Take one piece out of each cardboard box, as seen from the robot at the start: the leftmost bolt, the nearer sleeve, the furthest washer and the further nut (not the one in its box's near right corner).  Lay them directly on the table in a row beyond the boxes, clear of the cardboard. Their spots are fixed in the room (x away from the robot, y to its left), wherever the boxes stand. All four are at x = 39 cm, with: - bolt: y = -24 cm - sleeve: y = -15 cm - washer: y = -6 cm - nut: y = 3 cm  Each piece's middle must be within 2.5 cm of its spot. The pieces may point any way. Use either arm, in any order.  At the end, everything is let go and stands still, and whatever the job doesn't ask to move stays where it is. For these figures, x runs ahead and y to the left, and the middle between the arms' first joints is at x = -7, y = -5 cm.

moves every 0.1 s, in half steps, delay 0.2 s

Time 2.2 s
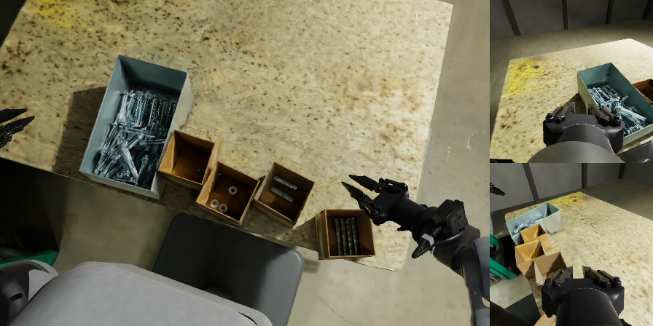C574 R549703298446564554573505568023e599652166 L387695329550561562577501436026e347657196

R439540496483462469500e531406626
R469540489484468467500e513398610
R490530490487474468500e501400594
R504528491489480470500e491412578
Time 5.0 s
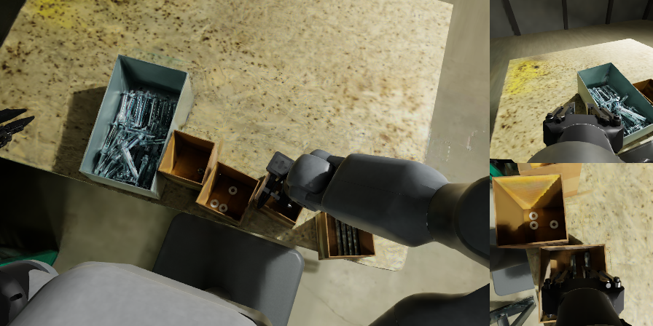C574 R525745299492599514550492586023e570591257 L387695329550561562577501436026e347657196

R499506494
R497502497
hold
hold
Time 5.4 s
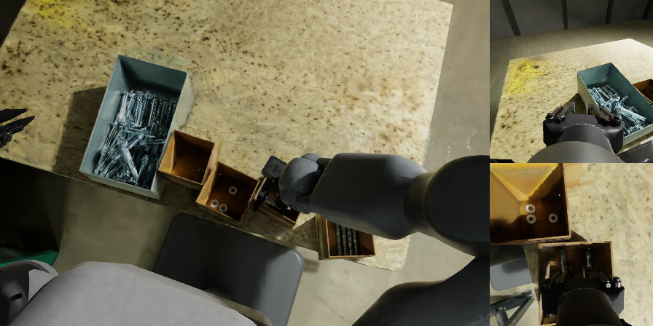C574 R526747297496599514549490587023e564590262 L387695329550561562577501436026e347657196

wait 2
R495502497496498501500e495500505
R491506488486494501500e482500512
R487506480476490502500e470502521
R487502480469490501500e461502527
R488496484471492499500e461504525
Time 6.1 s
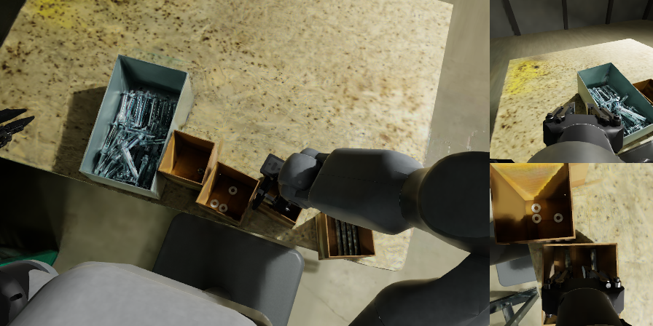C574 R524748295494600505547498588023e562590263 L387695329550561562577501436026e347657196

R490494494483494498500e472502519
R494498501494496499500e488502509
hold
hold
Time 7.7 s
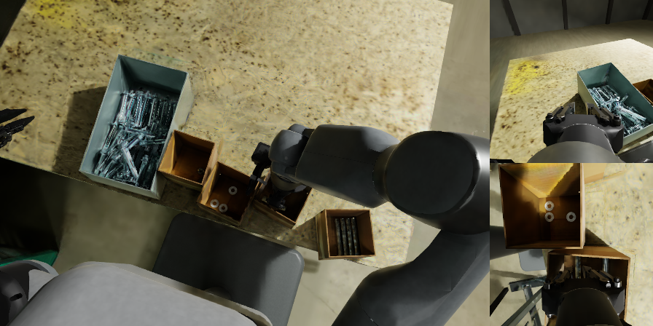C574 R521749291495599488541513590023e556592269 L387695329550561562577501436026e347657196

R500506500
R500506500
R500506500
R500506502
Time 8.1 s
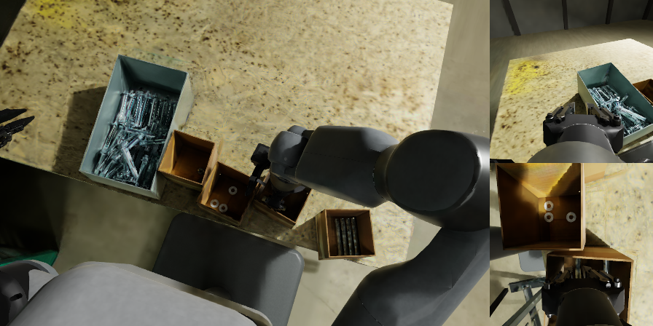C574 R521751291495599488542513590023e557594270 L387695329550561562577501436026e347657196

R500508502
R502508501
R500500500
hold
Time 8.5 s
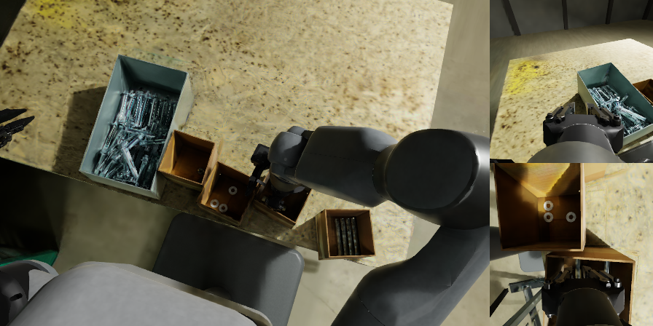C574 R521751291495599488542513590022e557595270 L387695329550561562577501436026e347657196

R500498500
hold
R500502500
R500504500
R500504500500500500479
R500502500500500500479
R500502498500500500488
R500500498500500500490
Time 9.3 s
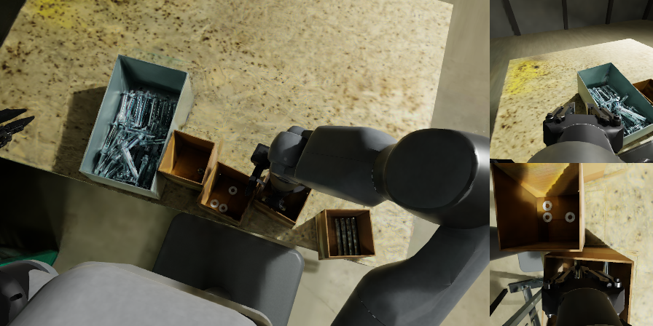C574 R521752291495599488542513590012e557595270 L387695329550561562577501436026e347657196

R500500498500500500490
R500500498500500500490
R503458503
R508416506
R511396520
R511396522
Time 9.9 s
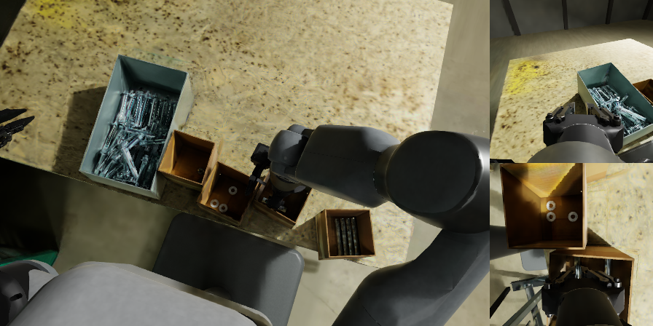C574 R521747290495599486541514590012e557591268 L387695329550561562577501436026e347657196

R512398524
R513398528e475436436
R520420541506488501490e473454455
R530442549508474498490
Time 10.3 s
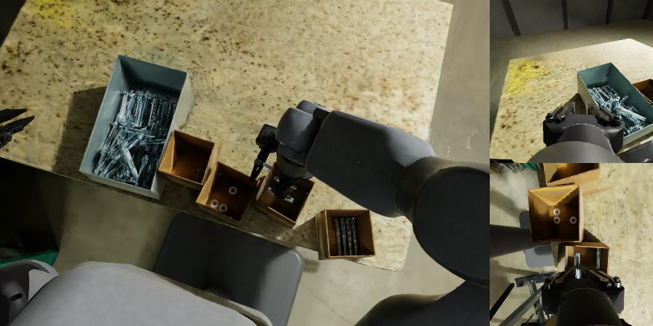C574 R523727293495599486541515590012e556579256 L387695329550561562577501436026e347657196

R532458550506470499490
R531462554506468501490
R531462556506468501490
R531462554506470501490e532512497
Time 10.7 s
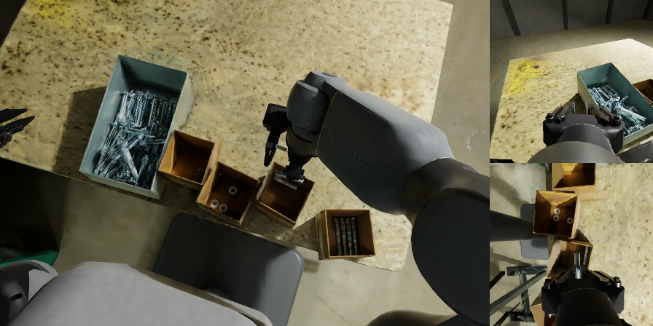C574 R528715302497599489523512597012e553574250 L387695329550561562577501436026e347657196

R520476534504484499490e532514497
R499494515
hold
hold
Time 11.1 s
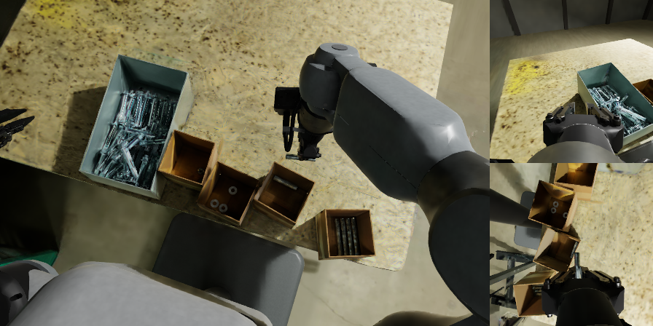C574 R533710310499600491507509599012e556575250 L387695329550561562577501436026e347657196

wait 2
R506508507502496500490e505504503
R519532520505486497490e506516517
R531566536509472496490e509532537
R536596541509460494490e509548555
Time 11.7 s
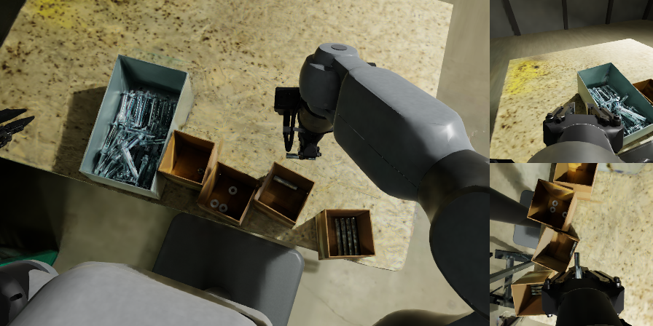C574 R534711312500600493504507600012e557577252 L387695329550561562577501436026e347657196

R531616536505454497490e507562566
R516626525504450499490e508570568
R506626509500450502490e506572562
R491614490497454505490e504568554
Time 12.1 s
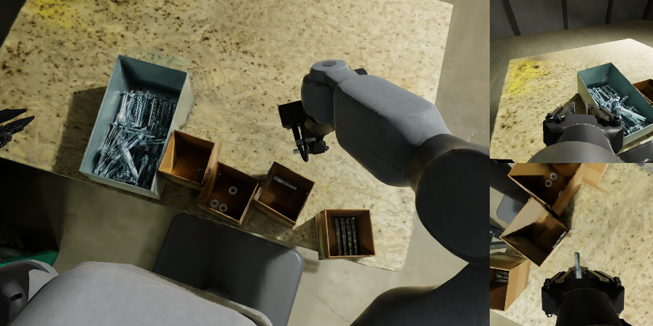C574 R540730323504600502473499596012e559586261 L387695329550561562577501436026e347657196

R490592484495464505490e501556541
R492558481495480505490e500536525
R498526490498494500490e498516511
R501506498
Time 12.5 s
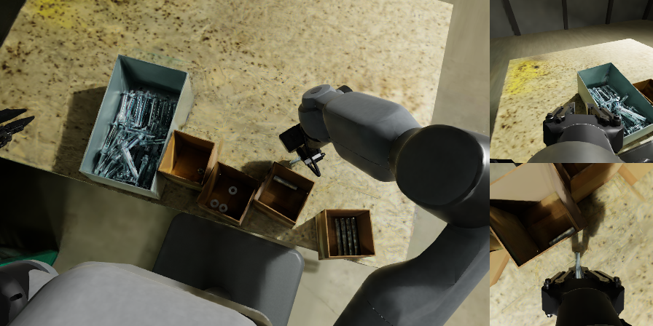C574 R538750323500600502446498584012e560597270 L387695329550561562577501436026e347657196

hold
hold
hold
R500500498500498500514
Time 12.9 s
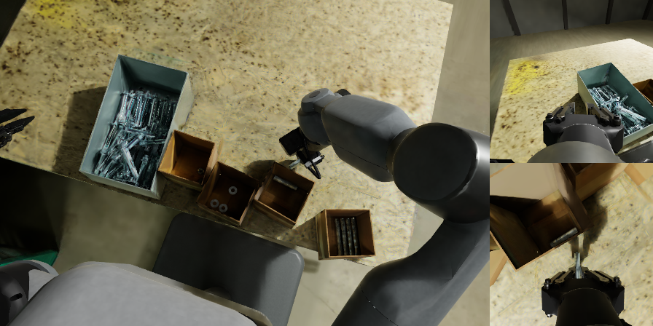C574 R538752322500600501445499583012e560599272 L387695329550561562577501436026e347657196

R500500498500498500514
R498498499498500500512e533516490
R498494499e540518487
R496454501
R500412500
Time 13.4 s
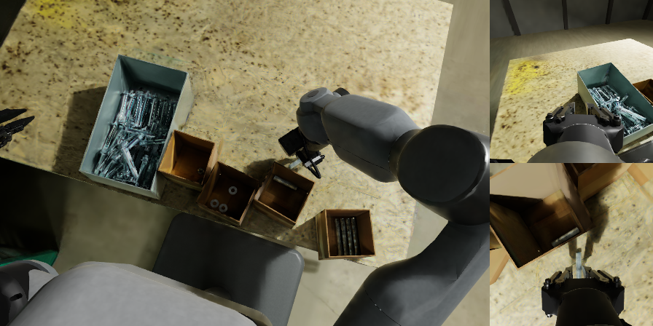C574 R538751322501600500444500583024e562599270 L387695329550561562577501436026e347657196

R500388508504500501492
R500386508504500501492e521448440
R499386504502500501494e523454439
R496386507
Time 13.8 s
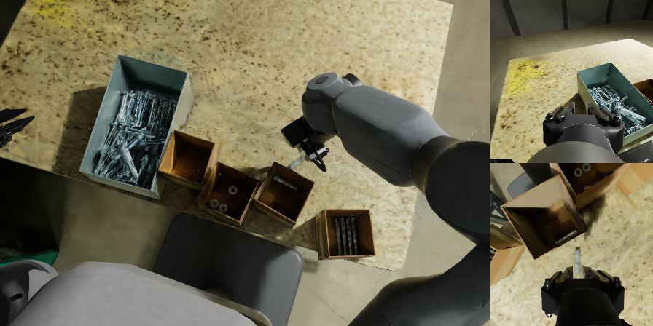C574 R538735321500600500444500583021e566592263 L387695329550561562577501436026e347657196

R499432506
R499476506
R500498498
hold
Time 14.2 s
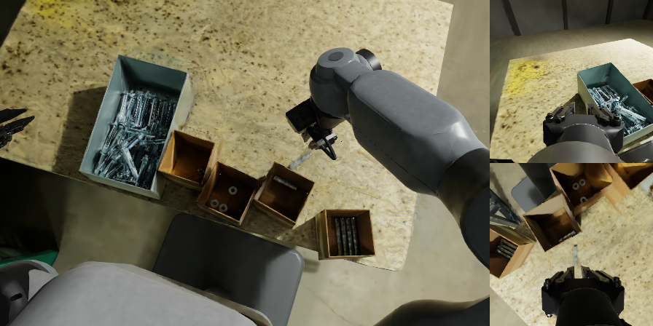C574 R538718322500600501444499583017e568585254 L387695329550561562577501436026e347657196

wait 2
R504500499501496498500e497496497
R516498496505486495500e491484490
R526496490509470488500e481470480
R536494477510458483500e472458469
R536492459506448482500e464450461
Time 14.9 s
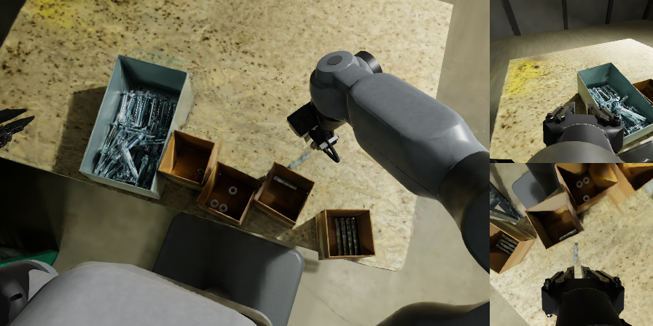C574 R540718322502600504437498578017e567583252 L387695329550561562577501436026e347657196

R539492438502444481500e458444452
R536492416496444482500e454444445
R536492391488446484500e452446441
R537494376483452488500e452450441
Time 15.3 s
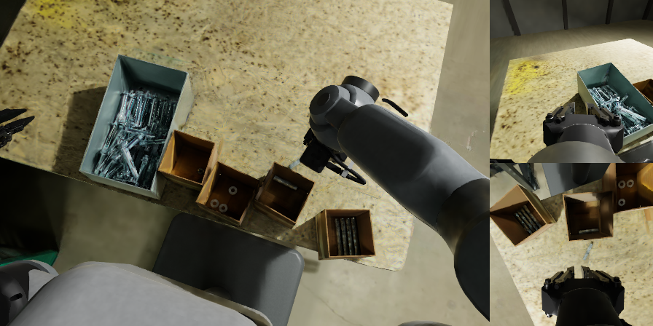C574 R546717314510599511412504548017e560574244 L387695329550561562577501436026e347657196

R536494373479460490500e456458442
R532492380478470493500e462468451
R525492402482480494500e469476462
R517494441489488496500e480486476
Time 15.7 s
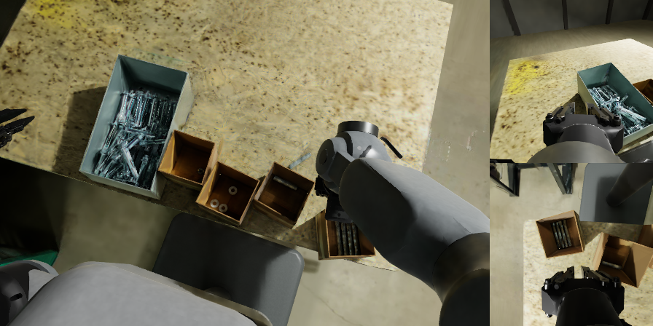C574 R551716290515599503402514515017e552565234 L387695329550561562577501436026e347657196

R509498475495496497500e492494492
R503500495
hold
hold
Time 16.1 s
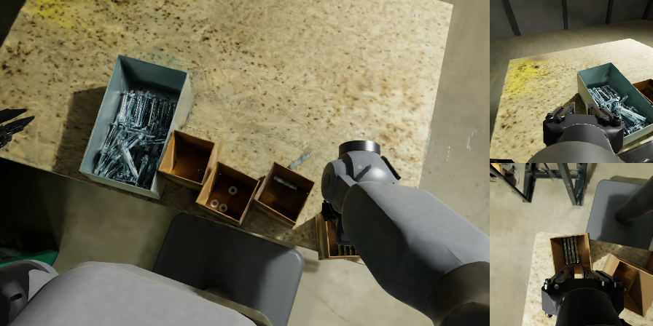C574 R554715280517598497402517507017e548562229 L387695329550561562577501436026e347657196

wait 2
R502508501500498502500e511504504
R509530504501496506500e535518517
R515560505501494512500e563536533
R518586500500492516500e584554544
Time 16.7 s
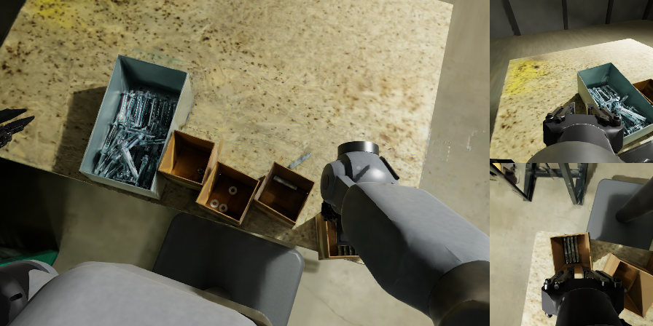C574 R554717280517599498402517505017e550564230 L387695329550561562577501436026e347657196

R518602488500492518500e595568546
R512610471499494521500e595576540
R507604457496494519500e587576531
R502586456496496517500e569566521
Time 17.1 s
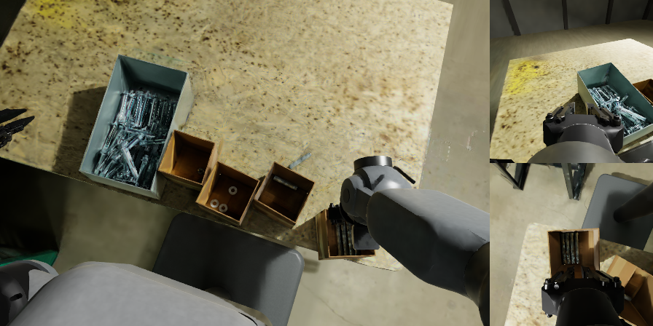C574 R557733281507600501400507497017e565573238 L387695329550561562577501436026e347657196

R499556467496498511500e544544512
R502526483e519520504
R501508496
hold
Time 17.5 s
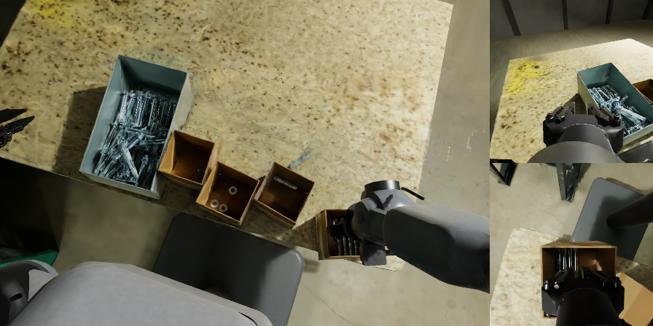C574 R557747275498600500400498493017e576584242 L387695329550561562577501436026e347657196

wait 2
R502502500
R501506498
R501512498e523518493
R501516498e529522491
R494516501
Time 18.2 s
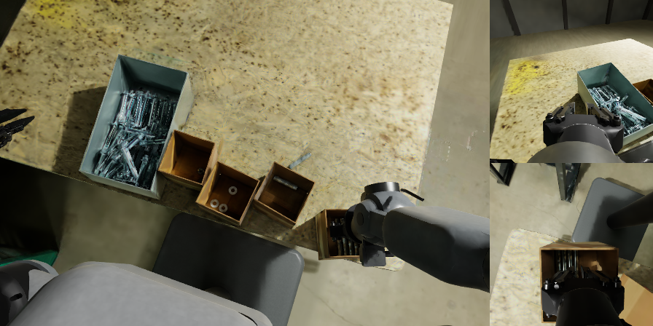C574 R558749274498600500400498493017e578585242 L387695329550561562577501436026e347657196

R494520499
R500500500500500500500
hold
R499506504
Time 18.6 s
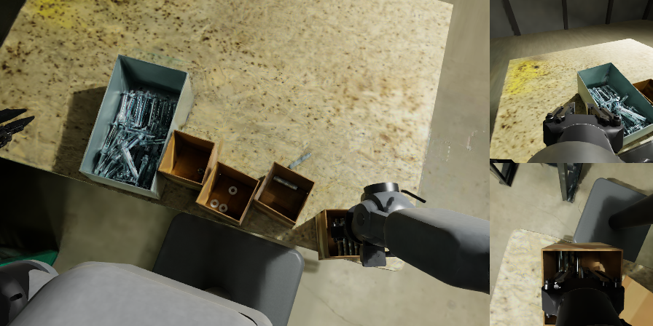C574 R559748274499600499400499493016e580587241 L387695329550561562577501436026e347657196

R496508501
R496504501e501504504
hold
hold
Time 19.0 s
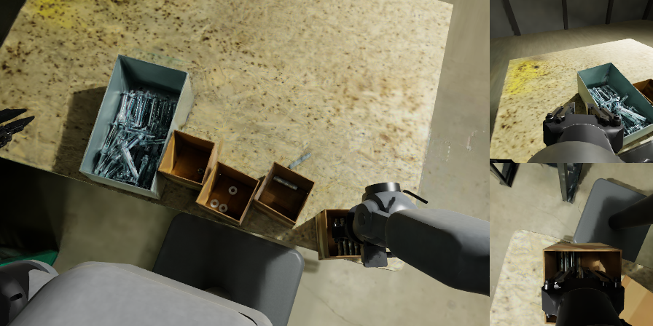C574 R559748274499600499400499493016e580586240 L387695329550561562577501436026e347657196

hold
R494500501
R492502502
R494502501
R496502499e515510493
R498502499e518512490
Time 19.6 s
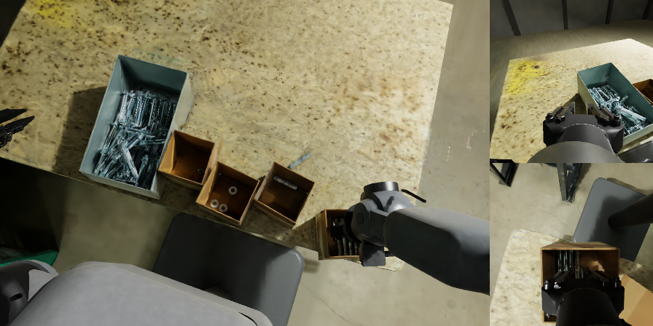C574 R558748274499600499400499494016e580587240 L387695329550561562577501436026e347657196

R496506499
R498508499
R500508498
R500506500
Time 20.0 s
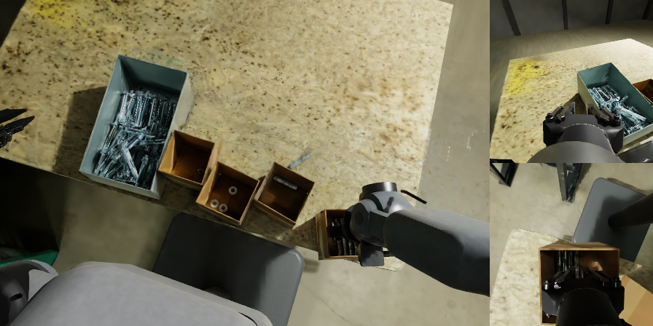C574 R558749274499600499400499493016e582589240 L387695329550561562577501436026e347657196

R500506500e517514494
R500508502e519516494
R496508501
R498506500
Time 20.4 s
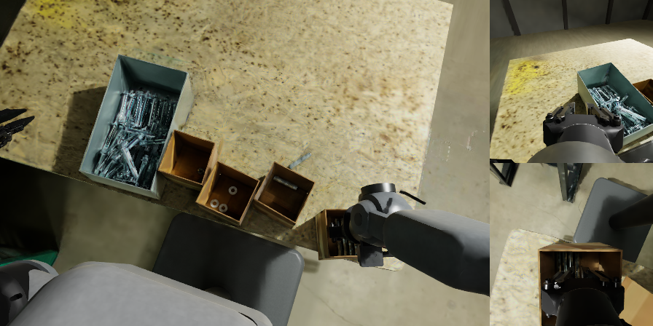C574 R558751274499600499400499493016e584590240 L387695329550561562577501436026e347657196

R500506500
R500506502
R500504500
R500500500
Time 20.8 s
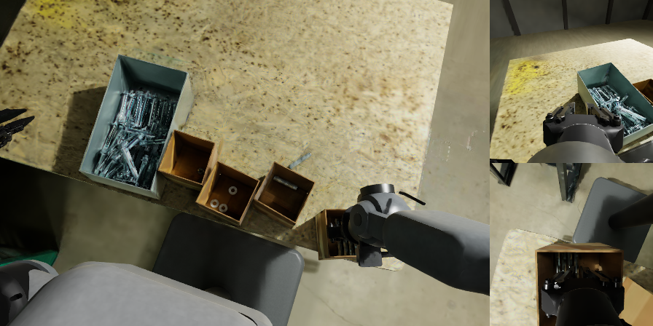C574 R557752274499600499400499493016e585592240 L387695329550561562577501436026e347657196

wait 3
R500500500500500500485
R500500500500500500485
R500500500500500500492
R500500500500500500492
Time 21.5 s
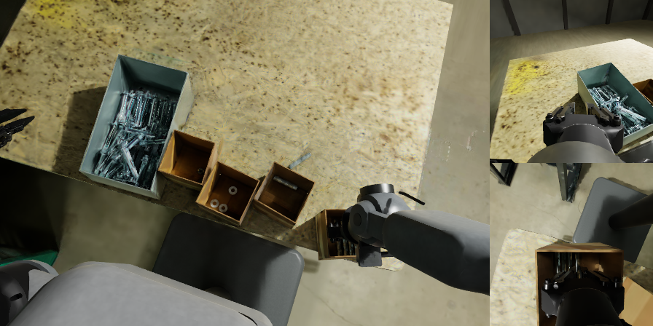C574 R558752274499600499400499493009e585591239 L387695329550561562577501436026e347657196

R500500500500500500492
R500460502500502500492
R501422504500504500492
R502412510502518500492
R504422509504530499492
R508428506501532498492
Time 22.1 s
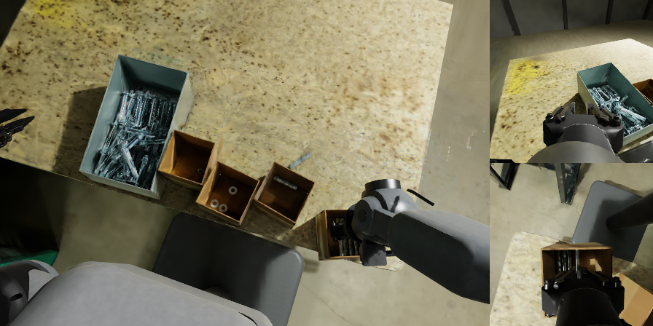C574 R557743274498600498400498498009e583586234 L387695329550561562577501436026e347657196

R507428504501534498492
R508428506501534498492
R508430506501532498492
R507432529501524498492
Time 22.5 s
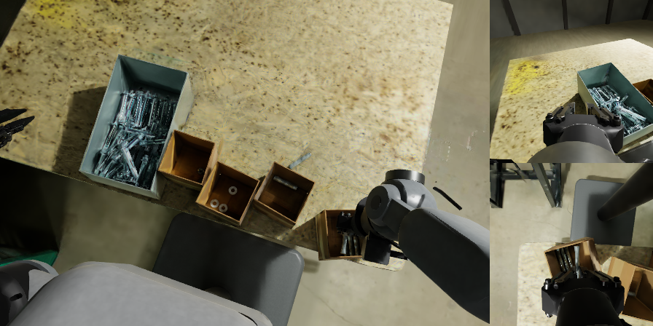C574 R558729275497600499403498523009e576575224 L387695329550561562577501436026e347657196

R507432550501516498492
R508434578501508496492
R504440589501504496492
R504444596e478496536
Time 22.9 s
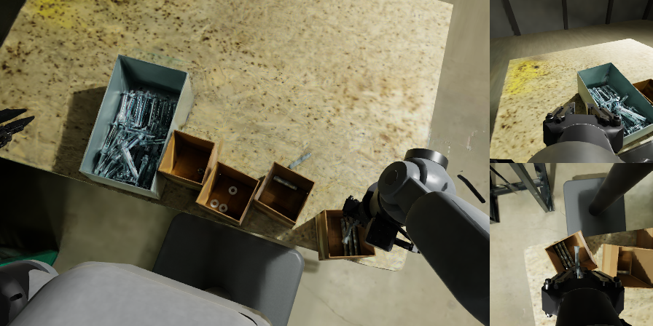C574 R558716281497600499408498539009e566568220 L387695329550561562577501436026e347657196

R503444592501502498492e488502536
R499466560
R501490522
hold
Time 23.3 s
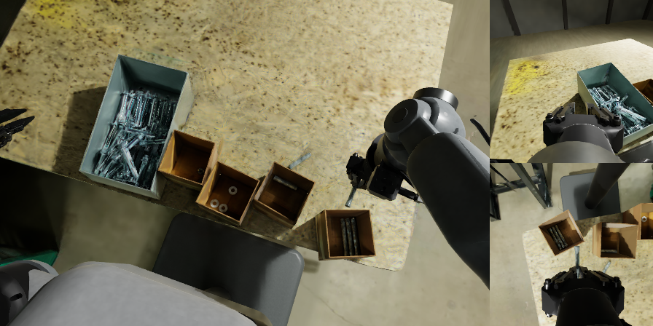C574 R559705298498600500409499541009e561567226 L387695329550561562577501436026e347657196

hold
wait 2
R499508504e502504510
R500534518500498498492e516520535
R503570538500496498492e536544566
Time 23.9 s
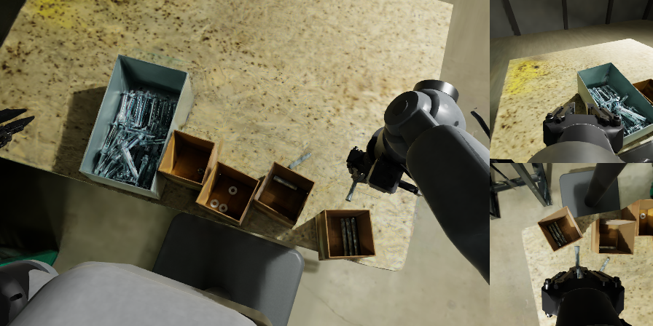C574 R559704299499600500409499541009e561568229 L387695329550561562577501436026e347657196

R499604548e552570591
R497630548e560592601
R493646541e560608599
R491648531e555616586
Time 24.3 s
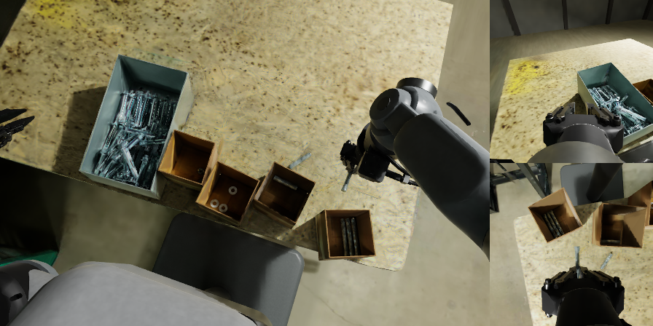C574 R560719308501600501408500539009e568577240 L387695329550561562577501436026e347657196

R490636519497502505492e549612569
R490612509499504504492e537594547
R494572501e523562528
R495532497e509528510
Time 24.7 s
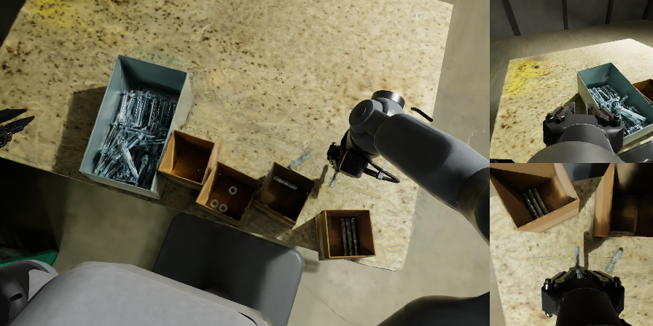C574 R559746315500600500408500539009e577596256 L387695329550561562577501436026e347657196

R500508502
hold
hold
hold
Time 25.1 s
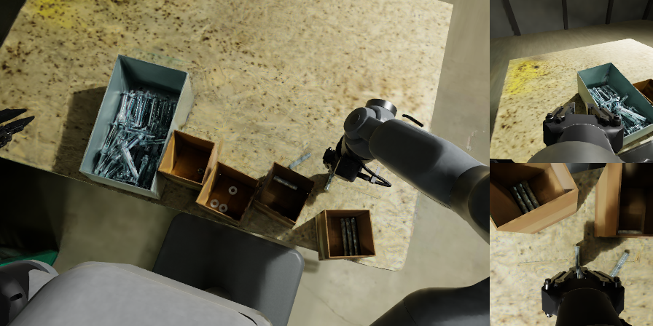C574 R558752315499600500409499540009e580603259 L387695329550561562577501436026e347657196

hold
R500498500500502500514
R500498500500502500514
R500496500500500500511
R500494502
R500450500
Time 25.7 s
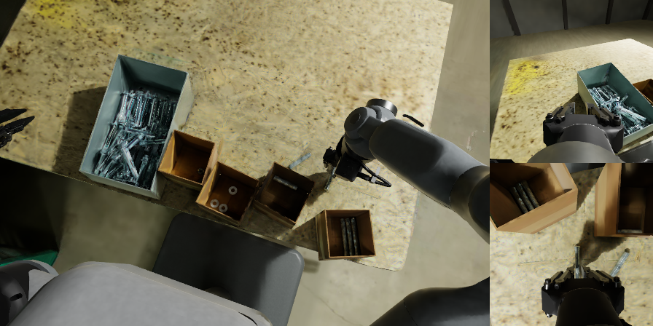C574 R558752315499600500409499541020e580602258 L387695329550561562577501436026e347657196

R500408500
R502386508
R503386505
R503386505
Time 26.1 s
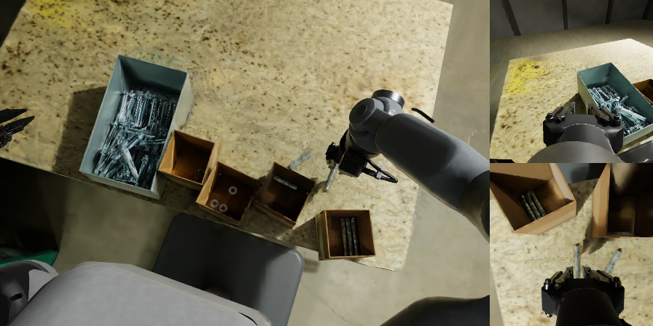C574 R558741314499600499409499541021e579596254 L387695329550561562577501436026e347657196

R503386505
R505432505
R505476503
R503498495
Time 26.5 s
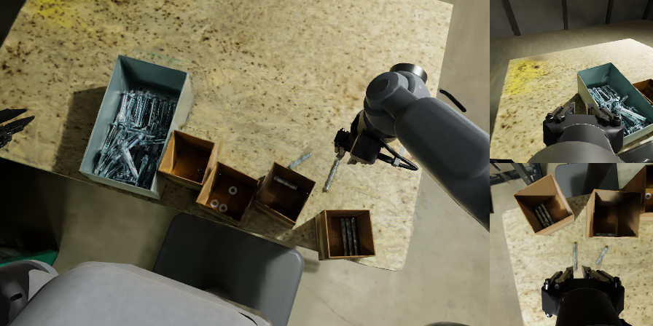C574 R558720315498600500409498541021e577585244 L387695329550561562577501436026e347657196

R501500496
hold
hold
hold
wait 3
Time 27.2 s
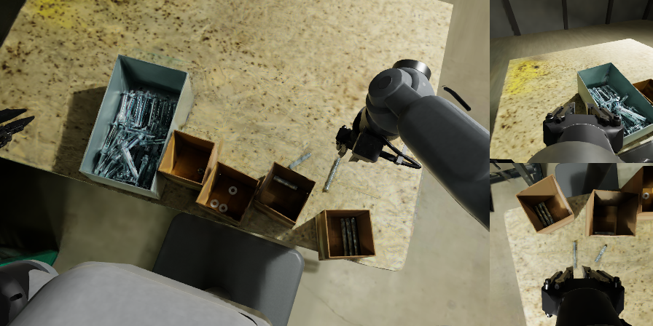C574 R558718315499600500409499541021e576584243 L387695329550561562577501436026e347657197

hold
L505498503500504502500e496498507
L523496511506514507500e487494524
L546494522512528516500e473490545
L573496524516544523500e465484570
L600498524519558528500e458480594
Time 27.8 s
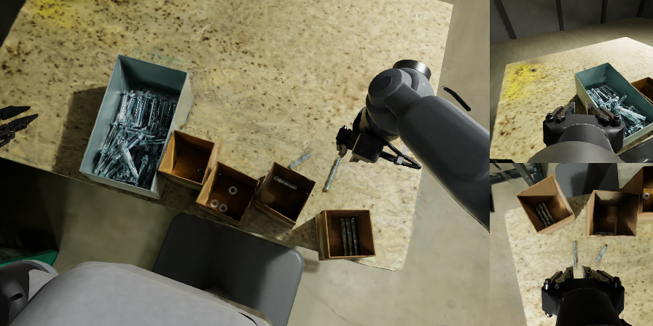C574 R558718315499600500409499541021e576584243 L391695331552561560572506431026e345656201

L617502518520568532500e459476614
L631508507523578536500e465474631
L636516493525586537500e476472643
L634526477527592539500e488472651
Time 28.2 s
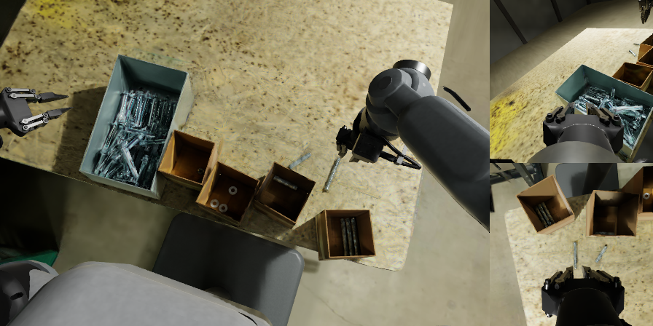C574 R558718315499600500409499541021e576584243 L411695336561566544532530410026e337652221

L627536464528594541500e503474655
L613542457526596541500e518476658
L598544455525596539500e534478654
L581542461527590537500e545482643
